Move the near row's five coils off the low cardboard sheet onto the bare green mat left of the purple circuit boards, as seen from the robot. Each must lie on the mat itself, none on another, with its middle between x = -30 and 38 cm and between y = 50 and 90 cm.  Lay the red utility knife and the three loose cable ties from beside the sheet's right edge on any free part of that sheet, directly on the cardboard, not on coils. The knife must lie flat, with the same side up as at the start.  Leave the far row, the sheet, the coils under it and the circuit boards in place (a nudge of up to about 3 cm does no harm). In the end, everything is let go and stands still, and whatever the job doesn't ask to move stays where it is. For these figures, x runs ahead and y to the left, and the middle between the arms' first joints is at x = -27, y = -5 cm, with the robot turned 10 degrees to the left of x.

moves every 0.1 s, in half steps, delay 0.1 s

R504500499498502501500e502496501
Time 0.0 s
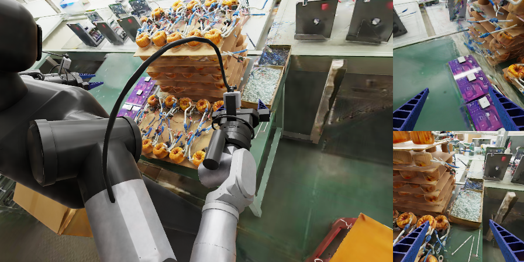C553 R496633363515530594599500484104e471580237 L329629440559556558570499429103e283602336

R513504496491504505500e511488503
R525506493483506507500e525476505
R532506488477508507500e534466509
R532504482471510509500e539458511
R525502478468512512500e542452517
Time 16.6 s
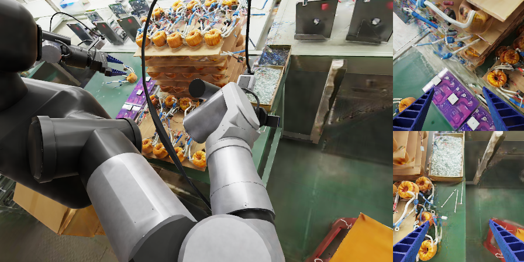C553 R503636347521581554593500463104e491558249 L367630441559575528537506407084e281557378

L560636253487578512500e499562498
L543588320487554506500e502544499
L545562288489562499500e503548497
L556548212495590489500e507566494
L541526279486560489500e504548493
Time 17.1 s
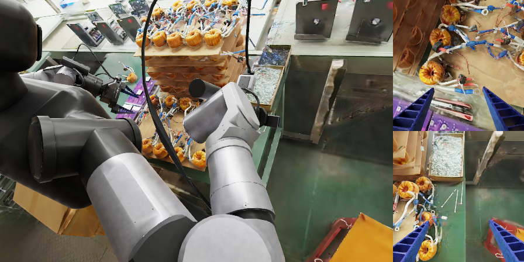C553 R503636347521581554593500463104e491558249 L379652390560579489480501402084e281567378

L525492340492544486500e505534494
L522486364497542484500e505530494
L514488412495524491500e503518497
L502498485
hold
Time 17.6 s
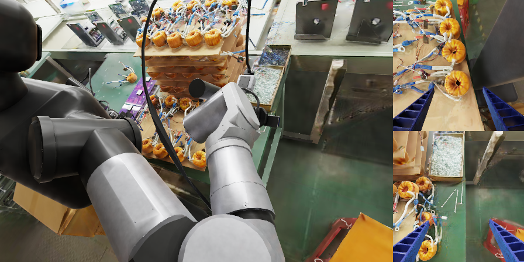C553 R503636347521581554593500463104e491558249 L384652355559572464448500414084e282577376

hold
hold
L507526496
L514556492
L512560490
L514548490
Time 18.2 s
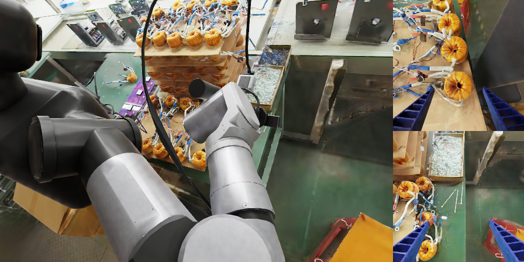C553 R503636347521581554593500463104e491558249 L387660354559572464448501415084e285583375

L517540489
L514526490
L508516493
L505508496500500500460
L501504498500500500460
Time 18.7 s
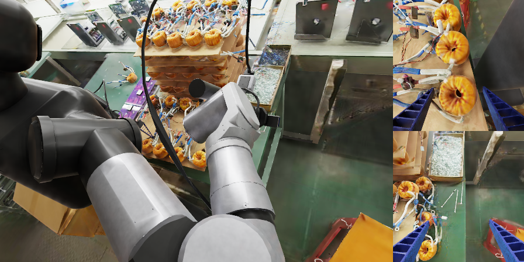C553 R503636347521581554593500463104e491558249 L390666352559572464448500415078e287591374

L498502501500500500460
L498502501500500500460
L498502501500498500460
L498502501498498501460
L496458501e492470517
